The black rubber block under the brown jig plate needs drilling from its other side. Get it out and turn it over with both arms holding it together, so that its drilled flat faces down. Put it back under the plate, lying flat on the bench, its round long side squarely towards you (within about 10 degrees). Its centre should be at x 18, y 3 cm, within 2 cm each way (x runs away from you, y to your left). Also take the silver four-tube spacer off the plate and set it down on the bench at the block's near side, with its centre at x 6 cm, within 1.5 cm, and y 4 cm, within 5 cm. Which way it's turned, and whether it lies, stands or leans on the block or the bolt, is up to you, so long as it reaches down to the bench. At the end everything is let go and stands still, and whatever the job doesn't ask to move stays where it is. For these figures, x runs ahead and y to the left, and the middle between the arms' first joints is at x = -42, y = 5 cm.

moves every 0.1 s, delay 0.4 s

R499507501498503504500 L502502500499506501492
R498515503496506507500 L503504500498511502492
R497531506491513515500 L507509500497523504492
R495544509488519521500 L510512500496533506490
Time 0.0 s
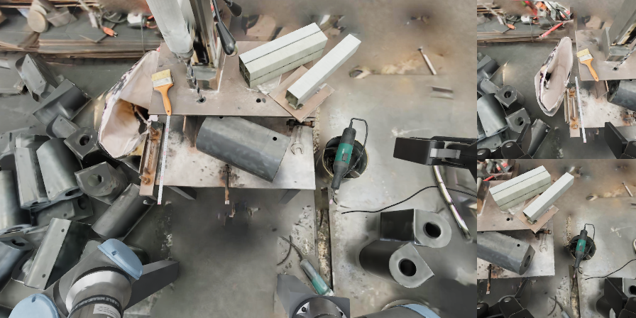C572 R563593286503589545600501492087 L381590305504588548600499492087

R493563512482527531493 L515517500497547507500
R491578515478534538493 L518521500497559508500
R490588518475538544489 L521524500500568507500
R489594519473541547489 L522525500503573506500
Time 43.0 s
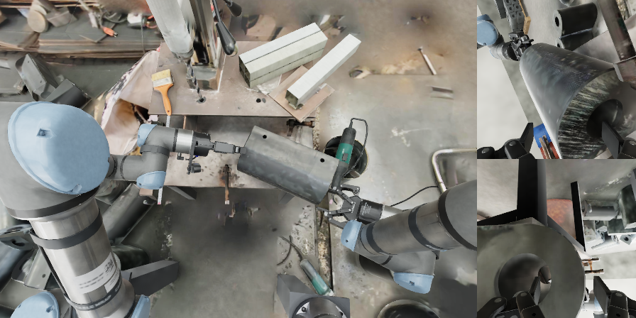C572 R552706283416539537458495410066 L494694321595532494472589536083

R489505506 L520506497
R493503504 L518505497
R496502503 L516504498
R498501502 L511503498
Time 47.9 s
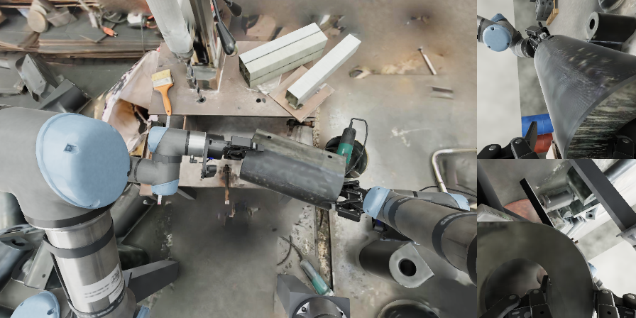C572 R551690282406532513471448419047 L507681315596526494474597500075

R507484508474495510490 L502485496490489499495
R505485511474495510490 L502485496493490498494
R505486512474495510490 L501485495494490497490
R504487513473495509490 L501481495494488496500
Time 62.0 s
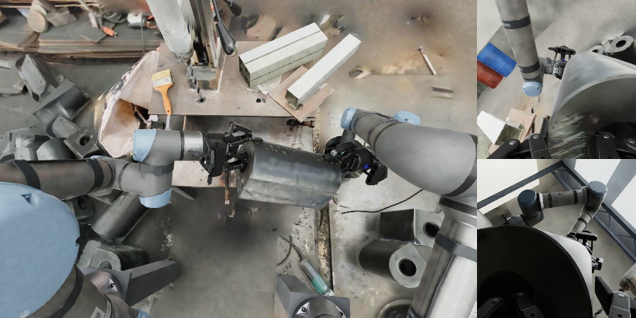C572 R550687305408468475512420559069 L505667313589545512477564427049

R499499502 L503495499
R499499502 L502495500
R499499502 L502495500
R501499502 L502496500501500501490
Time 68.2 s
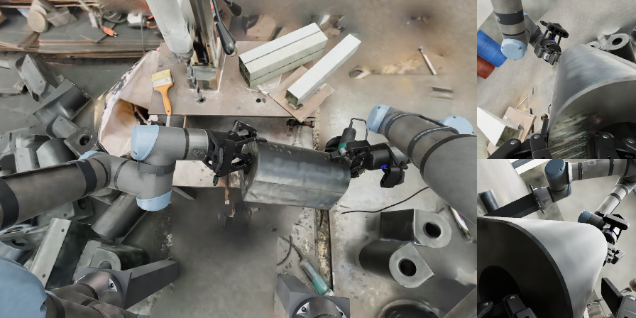C572 R552679303401501484492408539082 L506662311584553512475559423048

R492493502 L490496507493497499490
R492494502501501499500 L490496507493497499490
R493495502 L492495506494498499490
R493494502 L493495506494498499490
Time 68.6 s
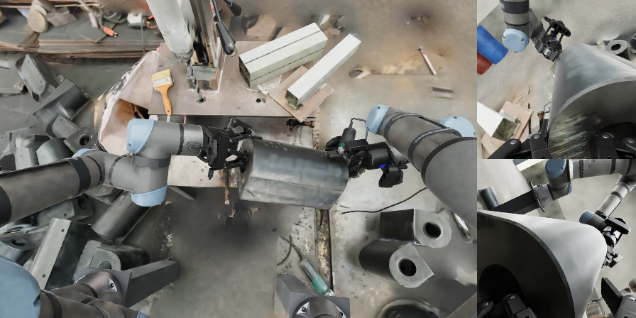C572 R550677304401503485492408538082 L503662313584553510477553418048

R492492502 L493495506495498499490
R491491503 L493495506495498499490
R491490503 L493495506496498499490
R493491502 L495495506496498499490
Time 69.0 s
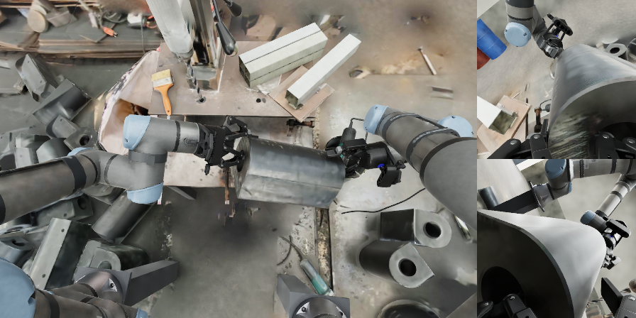C572 R548677304401503485492408537081 L501662314584554508478547415048

R494493502 L496496504496499499490
R494494501501501500500 L497496504496499499490
R494494502 L496496504497499499490
R494494502 L497496504497499499490
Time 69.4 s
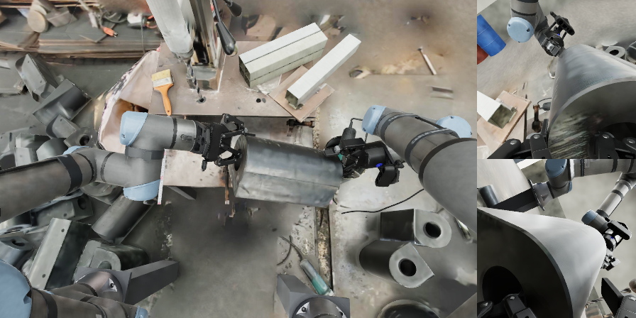C572 R547676304401503486492407537082 L499663315584554507480543412048

R495495502 L497496503497499499490
R495495502 L497496503497498500490
R495494502 L497495503497498500490
R496494501 L498495503
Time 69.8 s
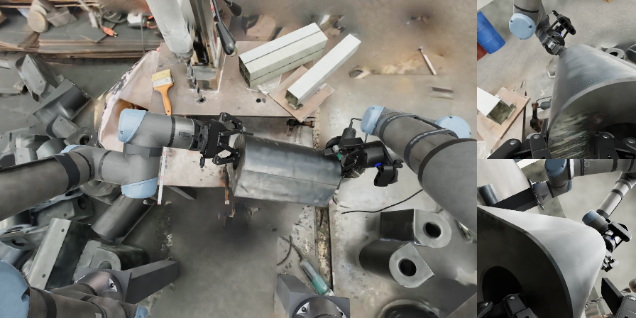C572 R546676305401504486492407537082 L498663316584554506481540410048

R495494502 L498495503
R496494502 L498496503498499499490
R496496501 L498496503
R496497501501500500500 L498496503498499499490
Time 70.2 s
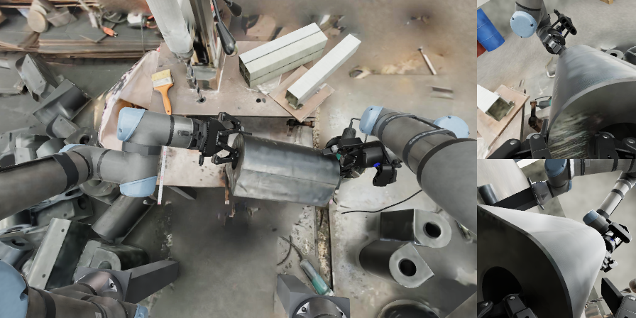C572 R545676305401503486492407537082 L497663316584554505482537409048

R496497501 L499496503498499499490
R496498501 L499496503497499499490
R496498501 L499496503497499500490
R497498501 L499495502
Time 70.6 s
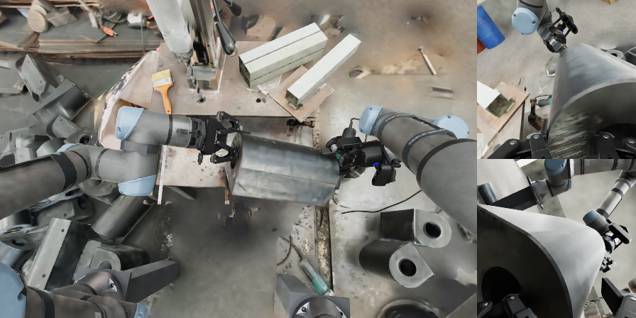C572 R544676305401504487492407537082 L496664317583555505483535408048

R498498501 L500495502
R498498501 L500495501
R499498501 L501495501
R499498501 L501495501
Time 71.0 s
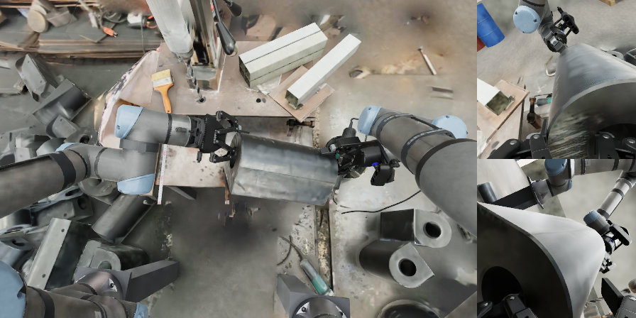C572 R544676305401504487492407536082 L495664317583555505483533407048

R499498500 L501495501
R500500500 L500500500
hold
R500501500
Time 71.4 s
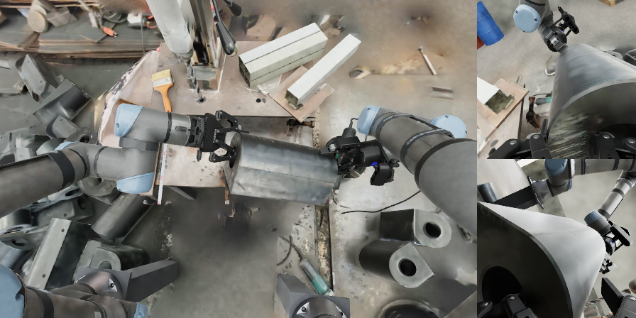C572 R544676305401504487492407536082 L495664317583556504483532407048

R500502500
R500502500
R500503500 L501497500
R500503500 L501497501
R500503499 L501496501
R500503499 L501496501
R500503499 L502496501
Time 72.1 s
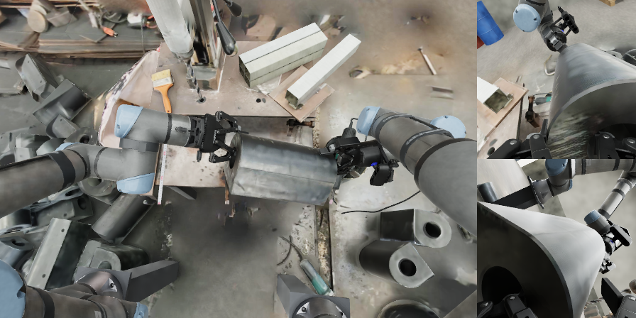C572 R544676305401504487492407536082 L495665317583556504484532407048

R499503499 L503496501
R499503500 L504496501
R498503500 L504496501
R498503500 L504495501
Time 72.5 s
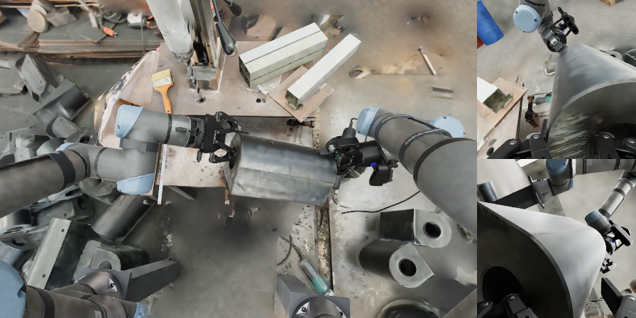C572 R543677306401504487492407536082 L495665317583556504483531407048

R498502500 L503495501
L503495501
L503495501
L503495501
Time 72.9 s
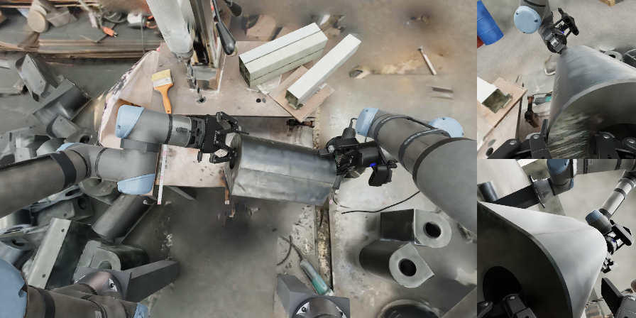C572 R543678305401504487492407535082 L495665317583556504484531406048

L503495501
L502495501
L502496501
L502496501
L501496501499500500490
R498499500 L500496502
R496500501 L498497503496499500490
R495500501 L496497503495498500490
R493500502 L493498505493497501490
R491501503 L491498505491495501490
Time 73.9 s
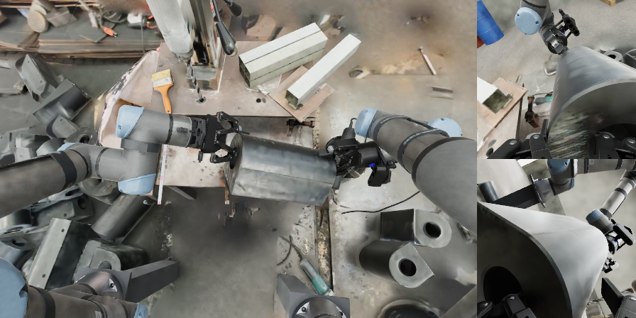C572 R543679305401504487492407535082 L495665317583556504484531406048

R490501504500500501500 L489499507489495501490
R489501504 L487500507487494501490
R488501504 L486501508484493501490
R488502504 L486500508485493501490
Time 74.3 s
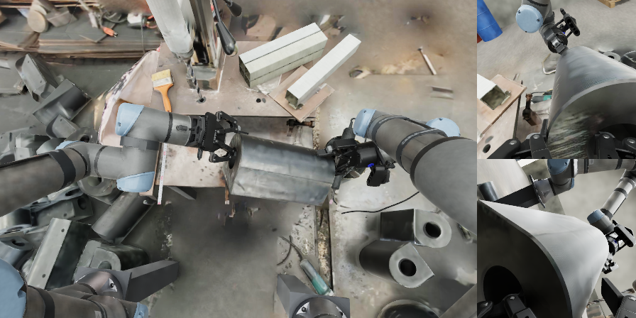C572 R542679306401504487492407536082 L494666317582557503484527405048

R486502506 L486501509486493501490
R484501506 L483502510483491501490
R481501507500500502500 L483502511484491502490
R479501508 L485501510486492501490
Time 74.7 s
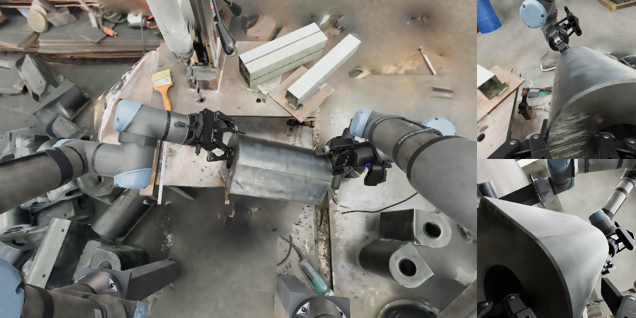C572 R541680306401503487492407536082 L492667317582558501487520403048

R477501509 L484502510485492502490
R475501510 L484503510486492501490
R472502511 L486504508486493501490
R471501511500500503500 L486504508487493501490
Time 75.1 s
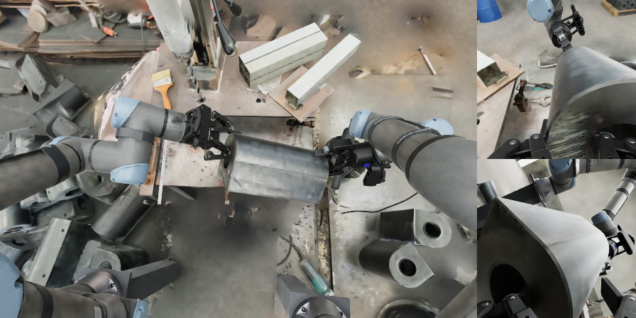C572 R541681306401504486492407536081 L489669318581559498492508401048

R475502510 L489506505487494501490
R474503510 L488506505487494501490
R479502508 L492504503490495501490
R481503508 L493504502490496501490
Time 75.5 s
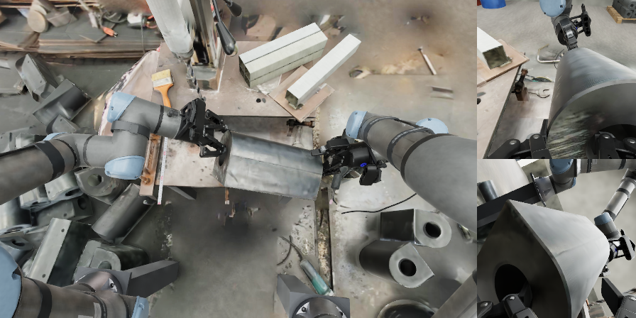C572 R539682307401503486492407535082 L485671320580560496498495400049

R479504509500500502500 L493504503491496501490
R481504508 L494503503492496501490
R481504509 L494503503492496501490
R481504508 L494504503493496500490
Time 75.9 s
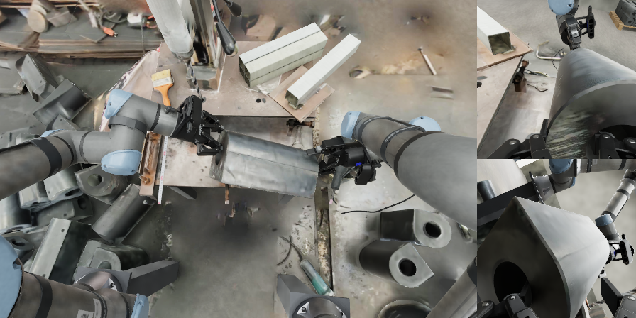C572 R536683308401502486493407535081 L483673321579561493503486401049

R480505510 L493503504494496500490
R482504508 L495503503494496500490
R484502507 L497501503495497500490
R500500500 L500500500500500500490
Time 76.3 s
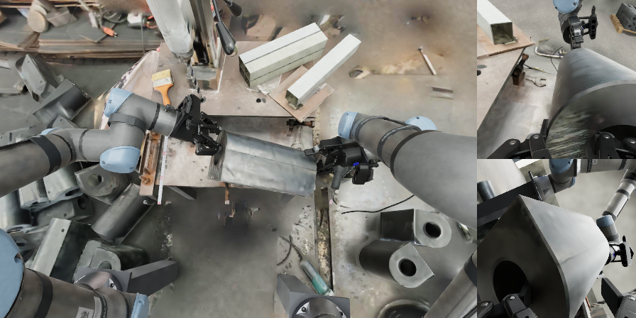C572 R534684308401501486494407536082 L481674321579561491506478403049

R500500500 L500500500500500500490
R504503499 L496499500
R507507499 L491499500
R511514499 L491499501
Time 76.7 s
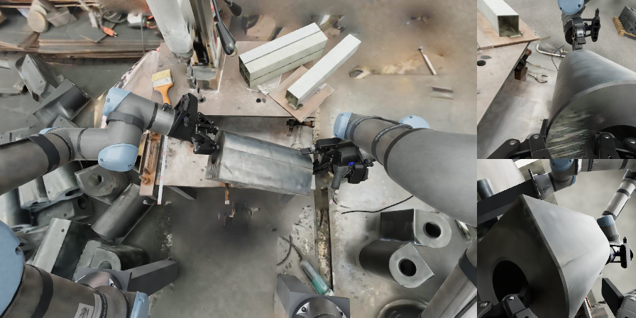C572 R532686309401500486495407535083 L479676322578561491509474404049

R510520499 L492497502
R507521500 L493496503
R500521501 L496494503
R497522501 L500494503
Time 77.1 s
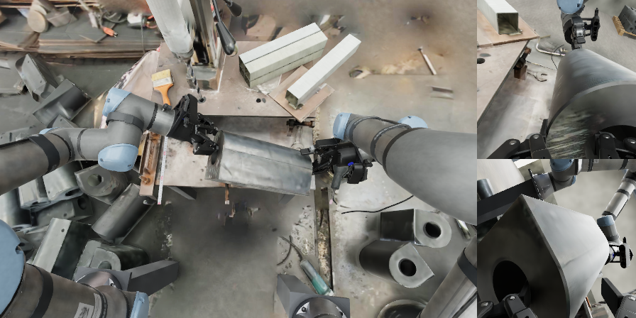C572 R532687309401500486495407535082 L478676322578562490509474404049

R497522501 L502495502
R494520502 L503495502
R494514502 L505494502
R495510501 L504493502
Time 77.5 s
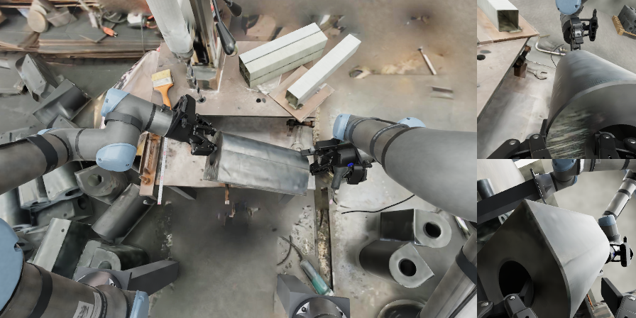C572 R533690309401500486495407535082 L477677321578562490509473404049

R497506501 L503493502
R498503500 L503494502
L502495502
L502495502
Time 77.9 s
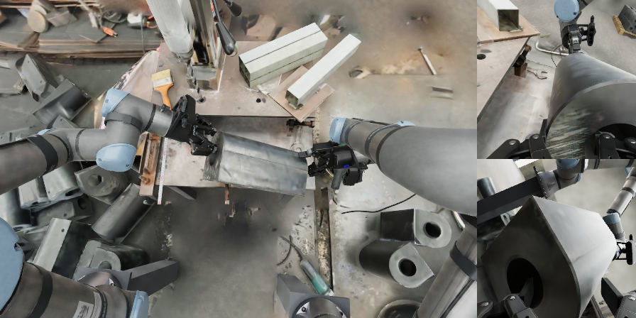C572 R532695309401500486495407535082 L477677321578562490509473404049

L502495502
L502495502
L502495502
L502495502
R509500499 L502495502
R519500498 L502495502
R536494497 L501495502
R551487496 L501496502
R566466494500500499492 L501496502
R576447493500500500492 L501496502
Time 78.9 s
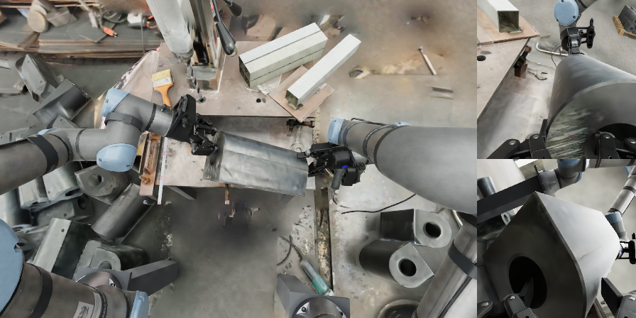C572 R532696309401500486495407535082 L477677322578562490509473404049

R582428493502501496488 L501496502
R584416493505503492488 L501496502
R583409493510506484493 L501496502
R582405493514509477495 L501496502
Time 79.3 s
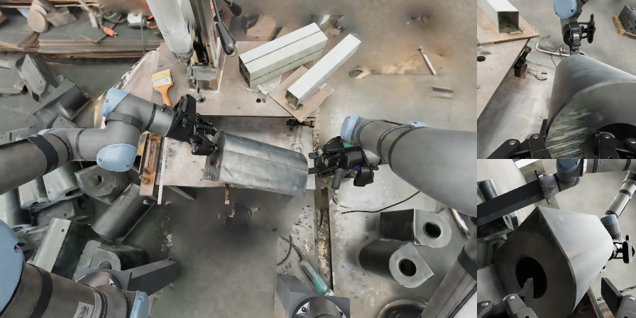C572 R542693308401500486495407536082 L477677321578562490509473404049

R580403494518512471500 L501496502
R579401494521515466500 L501496502
R578401494523516463500 L501496502
R578400494524517461500 L501496502
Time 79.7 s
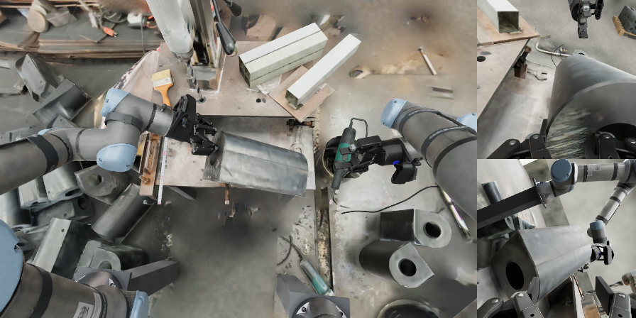C572 R562674307401506488490406532070 L477677321578562490509473404049

R572408495522516464500 L501496502
R565416495520515467500 L501496502
R553431496516512473500 L501496502
R542445497513509479500 L501496502
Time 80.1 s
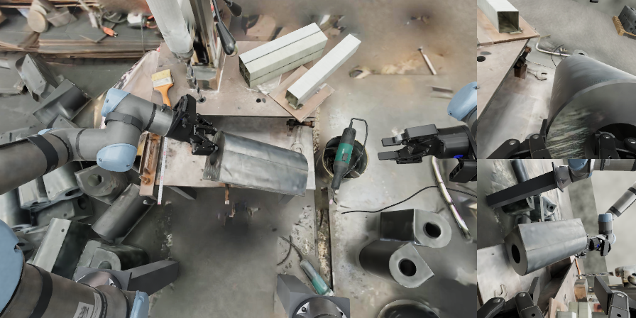C572 R579654306404529500471407521068 L477677321578562490509473404049

R529462498509506486500 L501496502
R518476499506504491500 L501496502
R510486499504502495500 L501496502
R505492500502501497500 L501496502
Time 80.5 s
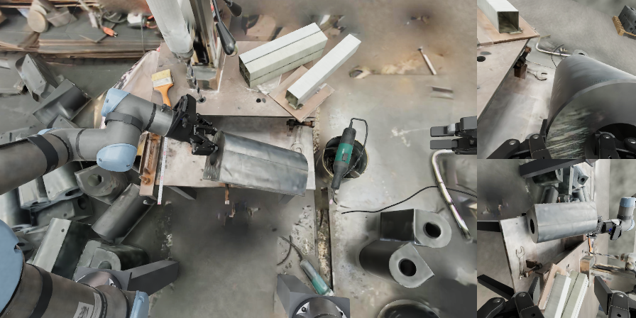C572 R597632305419556520445417510068 L477677321578562490509473404049

R503495500 L501496502
R502497500 L501496502
R501497500 L501496502
R501497500 L501496502
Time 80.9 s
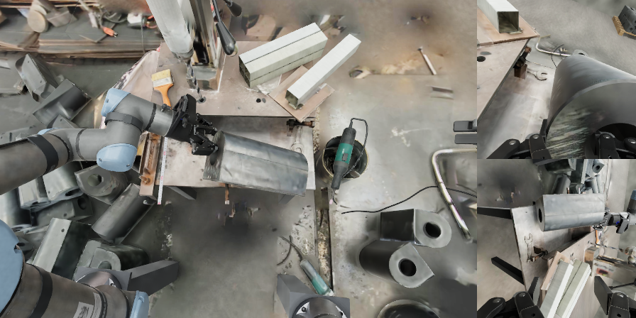C572 R602625305426561527438422507068 L477677321578562490509473404049

R501497500 L501497502
R501498500 L501497502
R501498500 L501497502
R501498500 L501496502
L501496502
L500497502
L500497502
L500497502
L501497502
L501497502
L501497502
L501497502
L501496500499497501490
L502495498497494504490
L503494495493487507490
L504493491490482510490
L505493488487478512490
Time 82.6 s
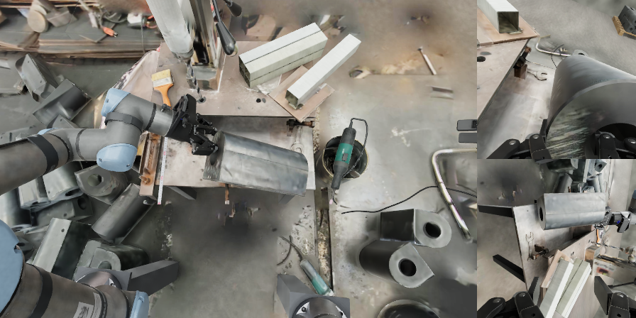C572 R603624305427562527437423507068 L477677321578562490509473404049

L506492485486475513490
L508491483487475512490
L510491481488475511490
L511491481489478509490
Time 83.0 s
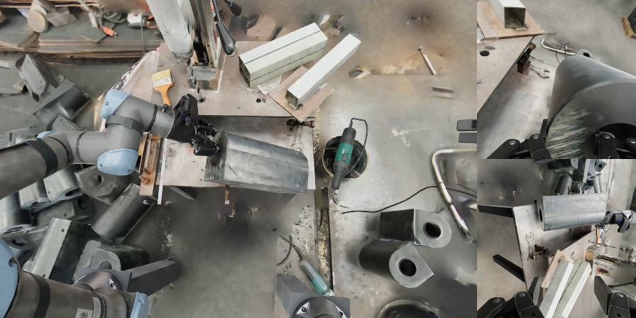C572 R603624305427562527437423507068 L478676321576564493516470406049

L512492480492480508490
L513491477492478508490
L514491475494478508490
L513491475495480507490
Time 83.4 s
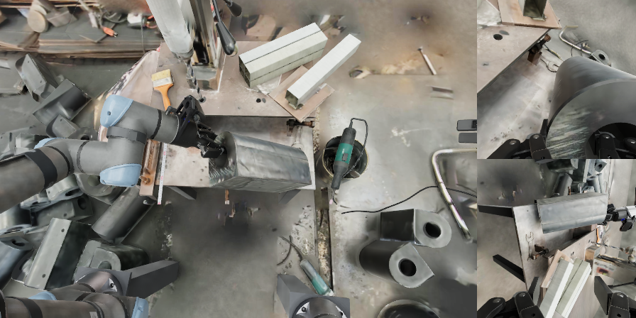C572 R603624305427562527437423507068 L479673318569572501540463416049

L513491473496479506490
L516489469495475507490
L516490468496475507490
L514491472497478505490
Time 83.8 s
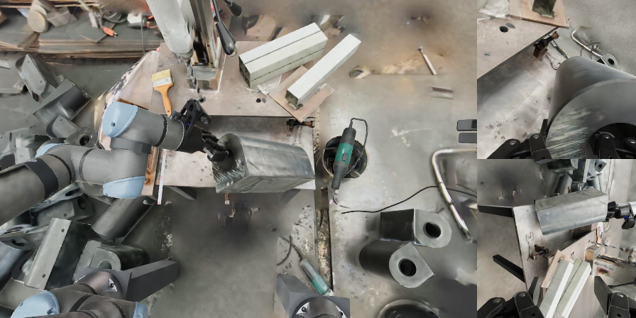C572 R602624305427562527437423507068 L481671315565576506551462423049

L515491471497477505490
L515491471497476505490
L515492473497478504490
L512493478498481503490
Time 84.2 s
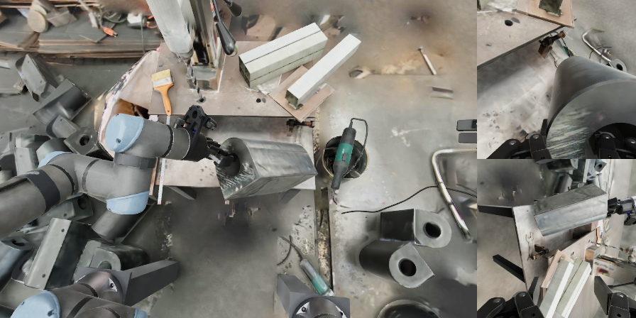C572 R602624305426562527437423507068 L484669310560579513564463433049

L512493480498481503490
L512493481498481502490
L513494482499481502490
L512494484499483502490
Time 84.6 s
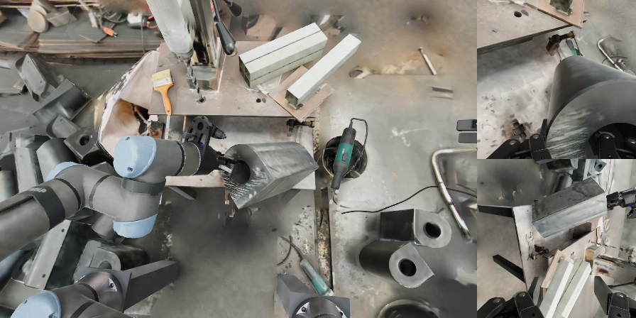C572 R602624305426562527437423507068 L487668303553582521577464447049

L513494485499483502490
L513494485499482502490
L514494485499481502490
L512494487499483501490
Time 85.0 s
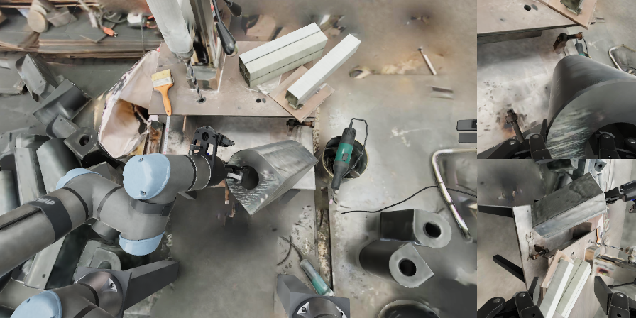C572 R602624305427562527437423507068 L490667299548584527584465459049

L513494488499482501490
L514495488499482501490
L515495488499480501490
L513496490500483501490
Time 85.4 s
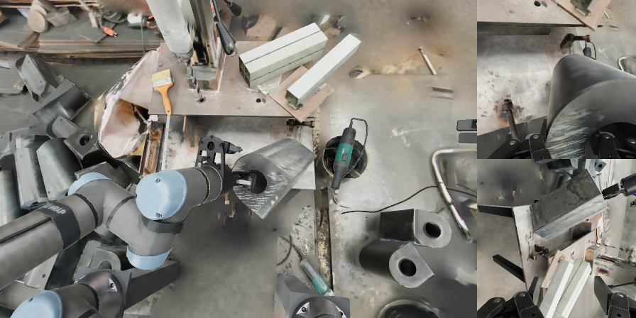C572 R602624305427562527437423507068 L493666294541585533590466474049

L514496490500483501490
L515496490499482501490
L517496489499480501490
L514497491499484501490
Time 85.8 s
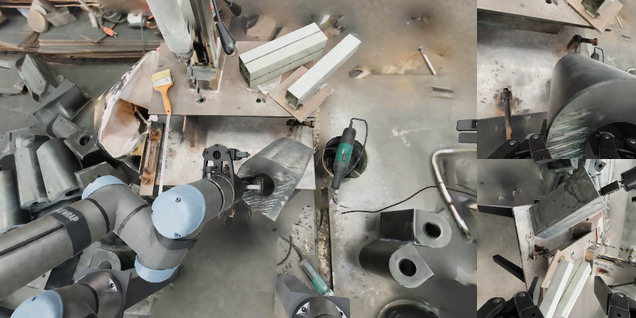C572 R602624305427562527437423507068 L496665291536586536593467486049

L515497491499483500490
L515497490499482500490
L517497490499480500490
L514498492500484500490
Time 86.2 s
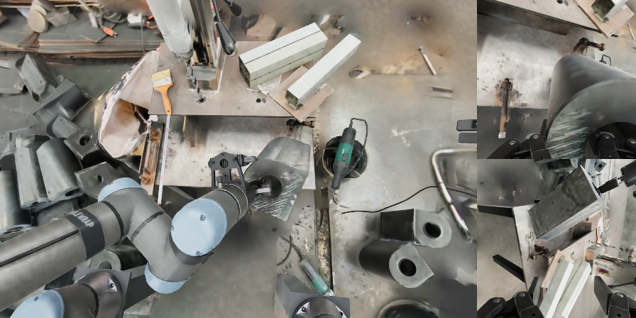C572 R602624305427562527437423507068 L500665288528587541595468502049

L515498492500483500490
L516498493500482500490
L518497492500480500490
L520497492500478500490
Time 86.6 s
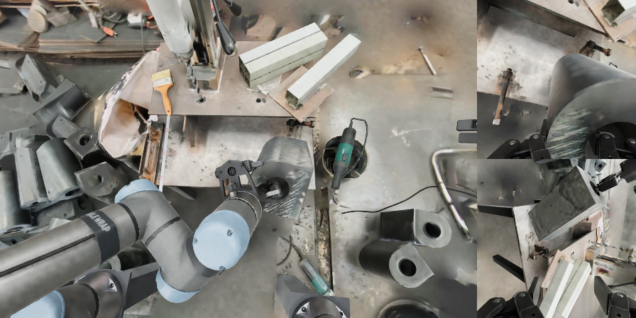C572 R602624305427562527437423507068 L503664285522588543594469517049

L521497493500477500490
L522497493500476500490
L522497495500476500490
L523497496500476500490
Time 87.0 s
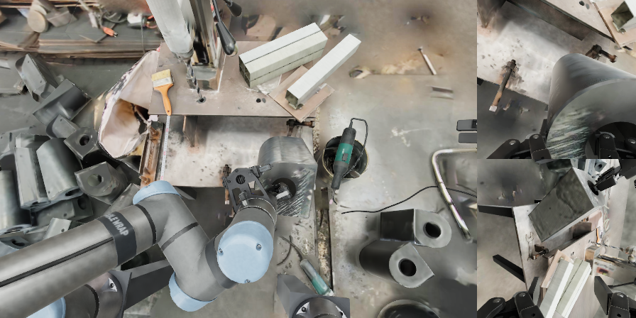C572 R602624305426562527437423507068 L507664283515588545590469530049

L522497497500476500490
L523497498500476500490
L523497499500476500490
L522497500500477500490
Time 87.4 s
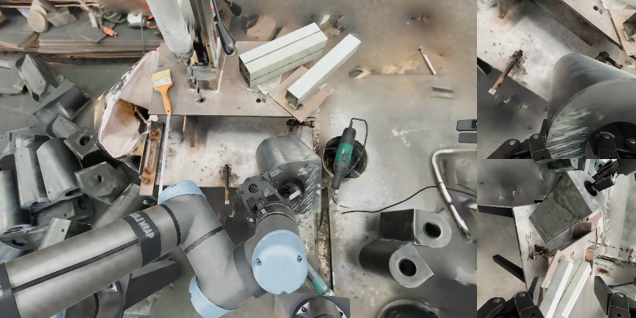C572 R602624305426562527437423507068 L512664281506588547583469548049

L522497501500476500490
L523497503500476500490
L522497503499477500490
L522496505499476500490
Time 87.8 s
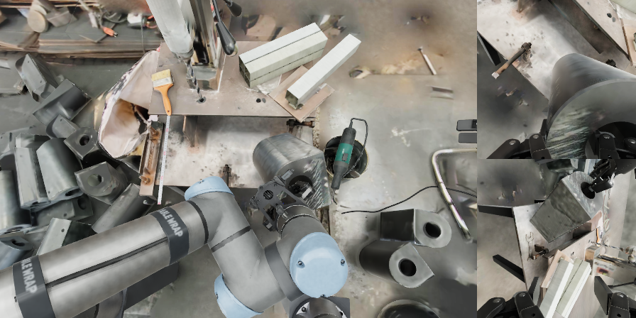C572 R602624305426562527437423507068 L518663280496589546571470563049

L522496507499476499490
L520496507499477499490
L519495510498476498490
L517494513498476498490
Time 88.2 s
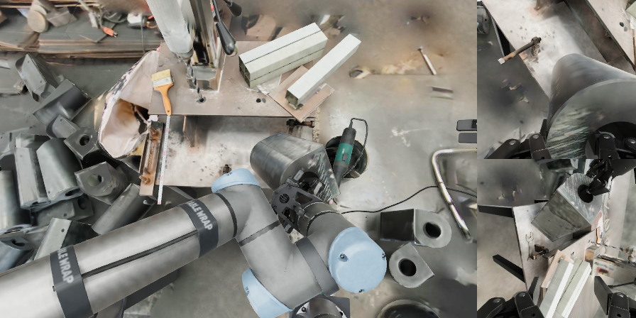C572 R602624305426562527437423507068 L523663280487589544558471576049

L515494514498478498490
L509493517496480496490
L504492519495481495490
L500491521494482493490
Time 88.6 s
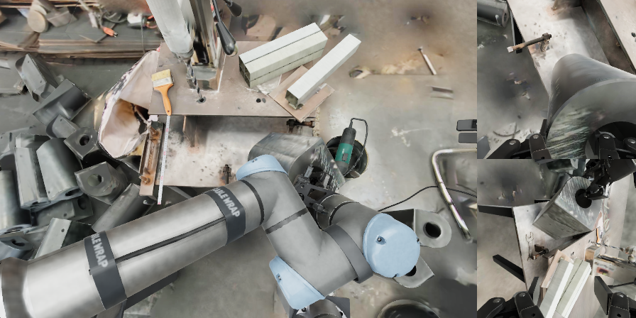C572 R602624305426562527437423507068 L528663281481590540544472585049

L498491520495485494490
L494492519494487493490
L491492519494489493490
L488491521494489491490
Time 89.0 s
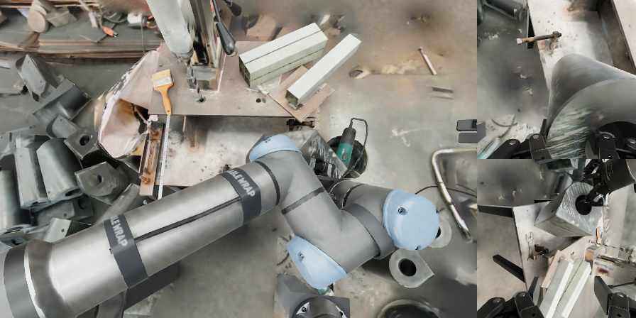C572 R602624305426562527437423507068 L531662285476592532525474593049

L485490522494489491490
L485490522494490491490
L484492520494493491490
L481490519494494490490
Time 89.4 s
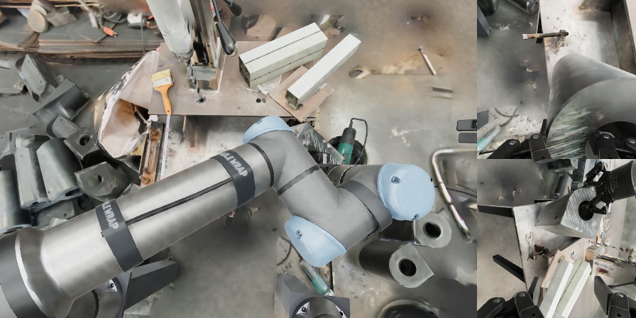C572 R602624305426562527437423507068 L530660288478594525514478597049

L477489522493494489490
L477489522494495489490
L479491519495497490490
L481492517495498491490
